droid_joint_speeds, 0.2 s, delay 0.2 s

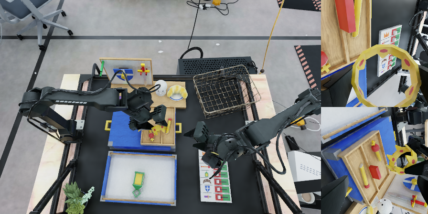R joints 29 76 63 -34 34 -52, -77 -103 230, 23 77 -60, 31 52 79, 77. L joints 6 91 73 -29 16 -86, -11 22 197, -23 -68 -70, 1 -72 70, 65. Camera -248 13 910, 42 0 -91, 0 -100 0

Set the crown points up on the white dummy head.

[0.00, 0.32, 0.11, 0.44, 0.29, -0.96, 0.01, -0.16, -0.06, -0.41, 0.92, 0.07, -1.25, 0.31]
